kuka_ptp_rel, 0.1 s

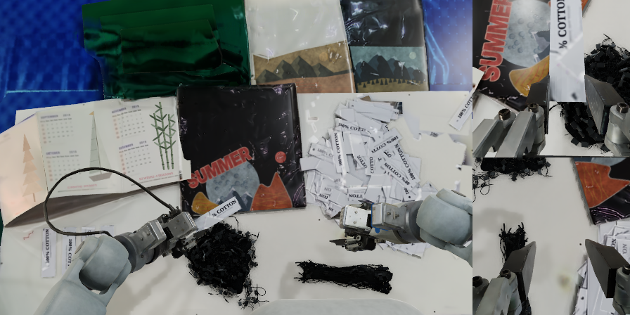R joints -39 23 -40 110 19 -22 -31, 268 -138 135, 6 51 -86, 99 -13 -1, 48. L joints 89 -48 -15 -105 -2 18 34, 287 147 97, 34 -55 -76, -86 -52 -1, 30. Camera 102 71 1408, 25 0 -97, -1 -100 0

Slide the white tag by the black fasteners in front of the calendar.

R: PTP_REL {A1 -0.16, A2 -1.66, A3 0.20, A4 0.18, A5 0.44, A6 1.43, A7 -0.42}
R: GRIP(48.0)
L: PTP_REL {A1 4.68, A2 -1.95, A3 -3.34, A4 -1.07, A5 -1.64, A6 0.00, A7 -3.83}
L: GRIP(26.2)
